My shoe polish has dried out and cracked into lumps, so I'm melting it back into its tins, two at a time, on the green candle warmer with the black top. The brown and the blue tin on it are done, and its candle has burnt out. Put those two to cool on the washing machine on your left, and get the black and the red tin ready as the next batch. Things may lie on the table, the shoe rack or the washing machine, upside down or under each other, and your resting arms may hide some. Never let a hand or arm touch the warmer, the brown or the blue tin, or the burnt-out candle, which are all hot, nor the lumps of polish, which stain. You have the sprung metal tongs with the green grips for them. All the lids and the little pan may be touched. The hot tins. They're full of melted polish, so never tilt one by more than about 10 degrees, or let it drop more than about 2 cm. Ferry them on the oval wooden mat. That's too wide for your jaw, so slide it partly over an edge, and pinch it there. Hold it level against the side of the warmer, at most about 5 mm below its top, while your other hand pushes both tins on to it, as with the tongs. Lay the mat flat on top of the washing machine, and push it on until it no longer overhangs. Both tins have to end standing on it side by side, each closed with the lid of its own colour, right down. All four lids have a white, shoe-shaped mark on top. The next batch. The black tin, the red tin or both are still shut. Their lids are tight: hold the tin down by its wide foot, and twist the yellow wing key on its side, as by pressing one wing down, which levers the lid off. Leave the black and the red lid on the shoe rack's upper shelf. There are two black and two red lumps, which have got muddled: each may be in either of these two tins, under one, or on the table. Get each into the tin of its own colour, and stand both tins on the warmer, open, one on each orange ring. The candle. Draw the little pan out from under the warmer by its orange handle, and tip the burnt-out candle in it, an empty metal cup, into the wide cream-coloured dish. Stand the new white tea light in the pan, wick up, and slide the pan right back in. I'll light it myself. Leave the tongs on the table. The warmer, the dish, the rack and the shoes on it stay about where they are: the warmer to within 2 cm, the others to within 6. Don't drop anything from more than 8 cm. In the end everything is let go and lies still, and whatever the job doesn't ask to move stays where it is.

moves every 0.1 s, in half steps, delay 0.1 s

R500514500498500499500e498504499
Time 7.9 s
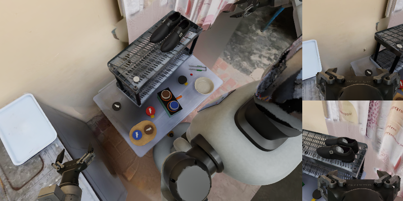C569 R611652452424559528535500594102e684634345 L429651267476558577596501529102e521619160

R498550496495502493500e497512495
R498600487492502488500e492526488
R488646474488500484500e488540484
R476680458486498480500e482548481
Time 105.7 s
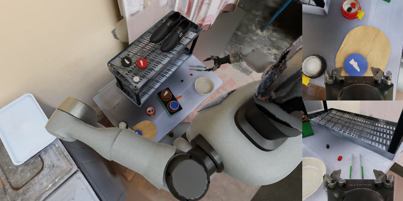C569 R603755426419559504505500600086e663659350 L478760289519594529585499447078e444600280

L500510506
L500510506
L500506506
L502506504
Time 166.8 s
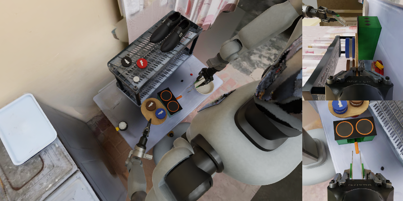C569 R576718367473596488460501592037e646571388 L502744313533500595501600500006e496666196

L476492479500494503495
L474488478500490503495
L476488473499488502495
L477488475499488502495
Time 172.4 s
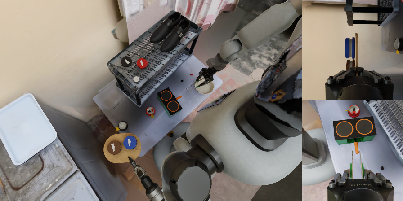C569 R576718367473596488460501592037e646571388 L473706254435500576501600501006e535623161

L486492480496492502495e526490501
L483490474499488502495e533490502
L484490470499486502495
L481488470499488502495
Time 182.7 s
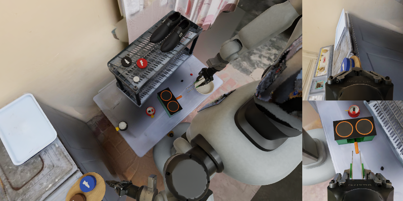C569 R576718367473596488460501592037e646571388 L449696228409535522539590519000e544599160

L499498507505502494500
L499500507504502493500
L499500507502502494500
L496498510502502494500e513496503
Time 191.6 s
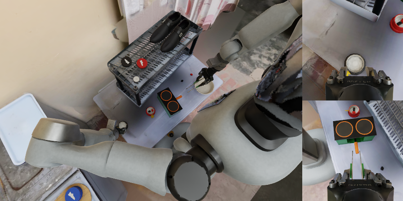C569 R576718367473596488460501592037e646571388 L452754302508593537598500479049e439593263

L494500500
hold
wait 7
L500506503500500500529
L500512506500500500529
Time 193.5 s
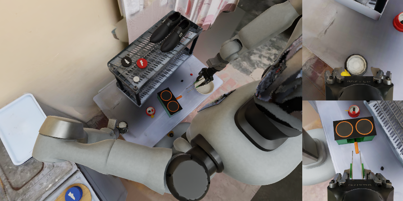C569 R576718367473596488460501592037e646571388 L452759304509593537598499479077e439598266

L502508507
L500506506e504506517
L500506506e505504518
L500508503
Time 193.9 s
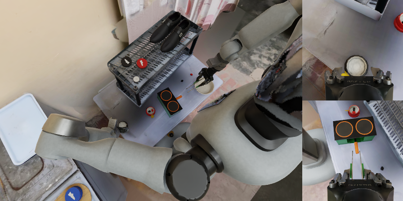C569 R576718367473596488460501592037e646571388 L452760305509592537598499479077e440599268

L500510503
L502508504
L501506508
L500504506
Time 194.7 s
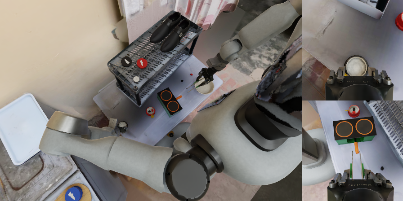C569 R576718367473596488460501592037e646571388 L452762306509593537598499478059e440600269

L500500503500500500492
L500500503500500500492
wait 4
L510490506e500492500
L537462519501506498490e502466504
L574424533501514496490e503434505
L604392536500520494490e509408505
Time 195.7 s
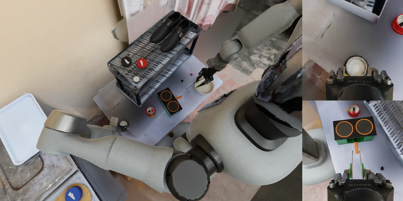C569 R576718367473596488460501592037e646571388 L458755309510593536597499474059e441593270

L626372526500526494490e515392498
L637362508500528497490e521386489
L634364490501528498490e526388483
L622380476501528498490e528402480
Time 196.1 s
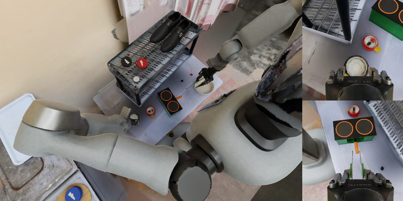C569 R576718367473596488460501592037e646571388 L481729313517592534590499456059e444574269

L594408471500524500490e525424477
L559442478500514500490e517454483
L527476487e507480492
L508494494
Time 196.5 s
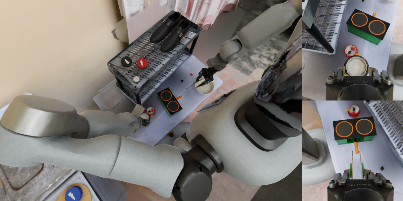C569 R576718367473596488460501592037e646571388 L494716309521592532585500447059e448562266

hold
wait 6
L499506507499504502490e502504513
L497522534498512506490e504518541
L500542572496522510490e508538573
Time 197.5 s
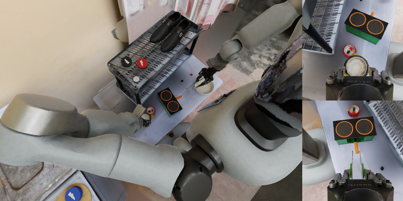C569 R576718367473596488460501592037e646571388 L494718310520593530582500443059e449565271

L517554611498530509490e512560598
L549560641500532506490e523580610
L586558660503528503490e531594613
L622548658504522495490e538602602
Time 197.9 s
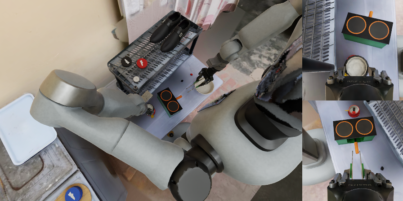C569 R576718367473596488460501592037e646571388 L504730335522595523568503426059e453578289

L637534638504516490490e541598584
L622520607504510490490e537580561
L580508570504504493490e525552535
L532502531e509522514
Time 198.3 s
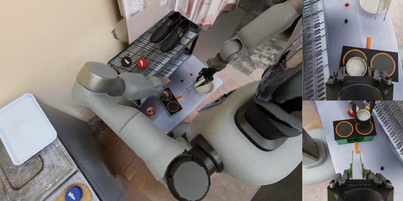C569 R576718367473596488460501592037e646571388 L528734356530593523561500420059e459592303

L503502508
hold
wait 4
L500504503
L500510503
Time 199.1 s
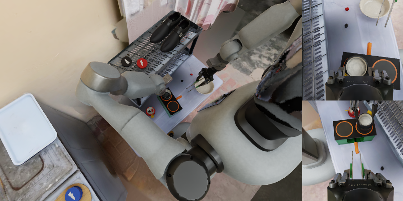C569 R576718367473596488460501592037e646571388 L529735357530593523561500421059e460595305

L502512501
L502512501
L500508500
L500508500e495514496
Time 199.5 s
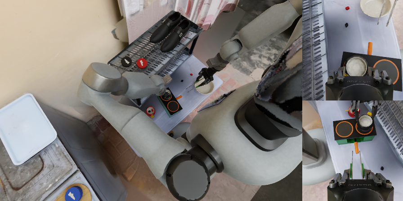C569 R576718367473596488460501592037e646571388 L529737357530593523561500421059e460597305

L500508500e495516496
L502508501
L500508503498500499490
L500510503
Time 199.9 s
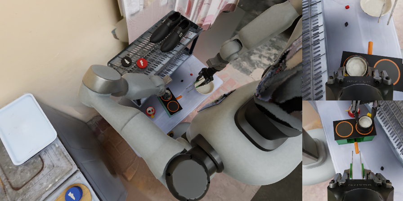C569 R576718367473596488460501592037e646571388 L529739357530593523561499421059e460599305

L500508503
L502506501
L501506498
L500508500
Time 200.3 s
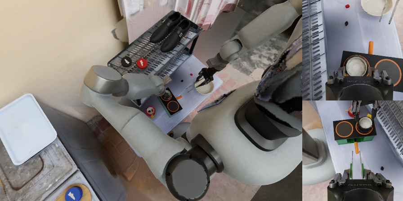C569 R576718367473596488460501592037e646571388 L529740358530593523561499421059e460600305

L500510500
L500508500
hold
hold
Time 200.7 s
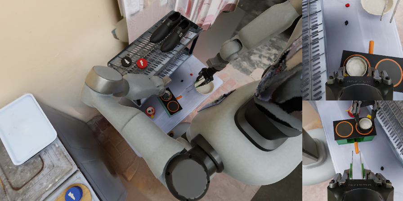C569 R576718367473596488460501592037e646571388 L529741358530593523561499421059e461601305

hold
hold
L501500498500500500515
L501500498500500500515
L501500498500500500511
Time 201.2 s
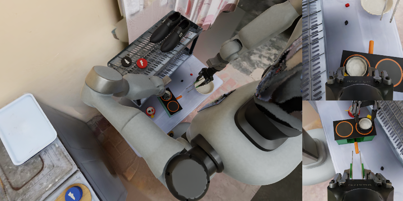C569 R576718367473596488460501592037e646571388 L529741358530593523561499421069e461601305

hold
hold
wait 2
L497490497
L495482496
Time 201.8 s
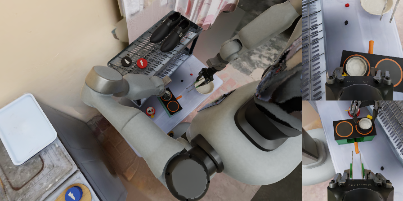C569 R576718367473596488460501592037e646571388 L529741357531593522561499421071e460600305

L488476495500498500507
L490474494500498500507
L488472492500500500505
L490470494
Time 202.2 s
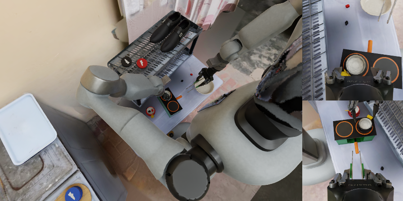C569 R576718367473596488460501592037e646571388 L527736356530593523562499421077e459597303

L490476494
L489484491500498500500
L488490489500496500500
L487492491
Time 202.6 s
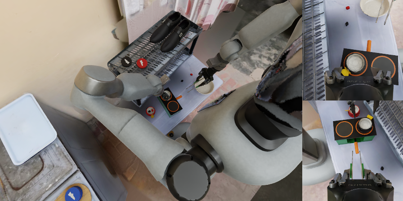C569 R576718367473596488460501592037e646571388 L525733354530592523563499422077e457593300

L488494492499496502500
L488494492
L490494494
L490494494
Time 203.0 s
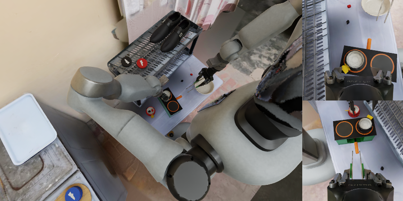C569 R576718367473596488460501592037e646571388 L524732353529593523564499423077e456592299

L491494495502498501500
L491494495
L492494493
L491494495500498500500
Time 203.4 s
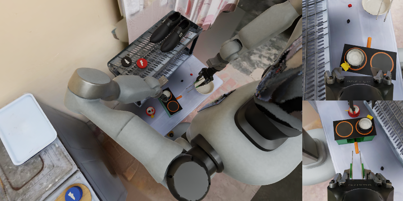C569 R576718367473596488460501592037e646571388 L522731351529593524565500424077e454591297

L493496496
L493496496
L493496496500498500500
L490496496
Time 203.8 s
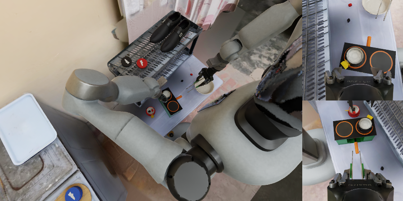C569 R576718367473596488460501592037e646571388 L521730350529593524565499424077e453591296

L490496494500496500500
L491496495
L494496498
L496498502
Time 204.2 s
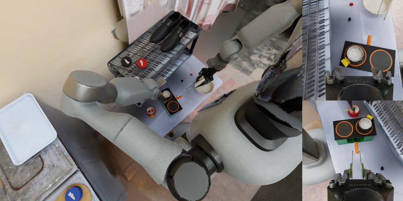C569 R576718367473596488460501592037e646571388 L520730349528593524566499425077e453591295

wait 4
L489516491501496498500e497504497
L465556467500484497500e497518497
L432598432497470497500e496534499
L408616408497464500500e496542499
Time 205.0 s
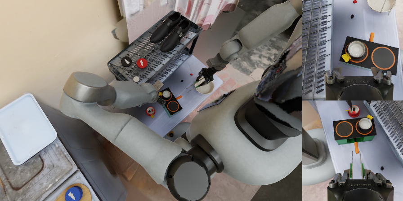C569 R576718367473596488460501592037e646571388 L514739344528592528574498433077e452593294

L399602406499466504500e497538497
L425566431498478506500e498526499
L465528470499490504500e500510500
L490506499
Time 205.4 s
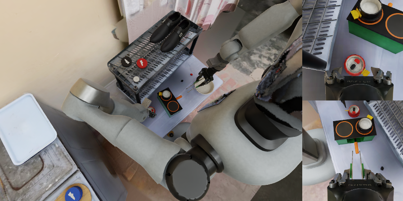C569 R576718367473596488460501592037e646571388 L500753330521593531584499446077e452598294

L500500500
hold
hold
L503508503
L503514505
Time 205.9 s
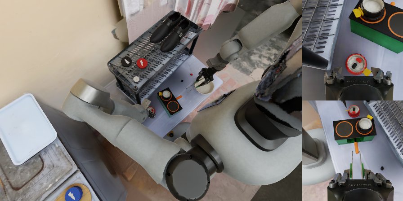C569 R576718367473596488460501592037e646571388 L499754330520593532585500447077e452599294

L503516508
L502512510
L503512508
L503512508
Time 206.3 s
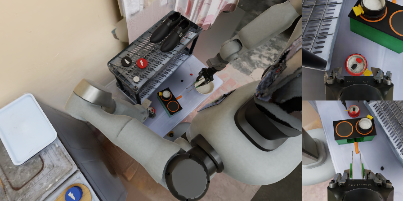C569 R576718367473596488460501592037e646571388 L500757331520593532585500447077e453602295

L503510508
L503508508
L505508507
L505508507
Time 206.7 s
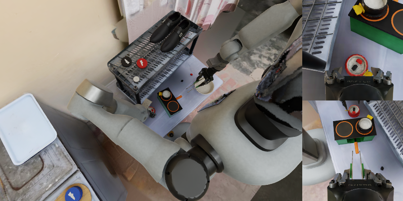C569 R576718367473596488460501592037e646571388 L500759332520593532585500447077e453603296

L503508505e509506514
L502508507e509504511
L502510504
L500510503
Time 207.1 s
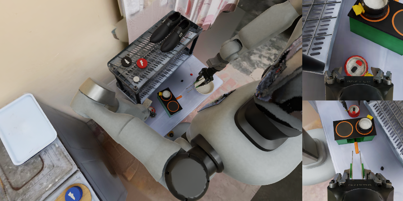C569 R576718367473596488460501592037e646571388 L501760333520593532585500447077e455605298

L503508505
L502508507
L503508505
L503506505
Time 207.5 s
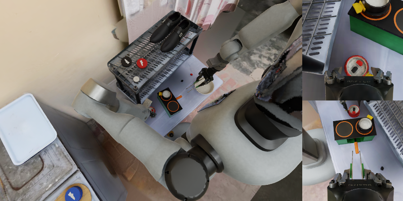C569 R576718367473596488460501592037e646571388 L501762333520593532585500447077e455606298

L503504505500502500473
L502502504500502500473
L500500503500500500480
L500500500500500500491
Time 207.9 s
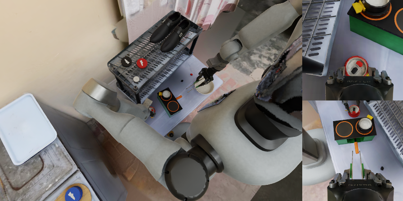C569 R576718367473596488460501592037e646571388 L501762334520593532585500447059e455606298

L500500500500500500491
L500500500500500500491
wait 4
L504486501e497490497
L520448502500498500490e491460492
L538400502e486424485
L558368492e487400478
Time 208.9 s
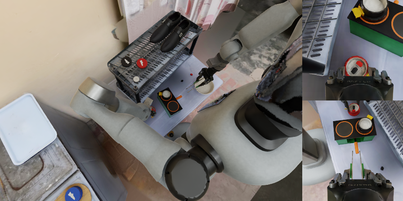C569 R576718367473596488460501592037e646571388 L504753334519593532585501448060e454599297

L565362477e491398471
L565380469e494412471
L548420473500504497490e497444479
L524464484e499476489
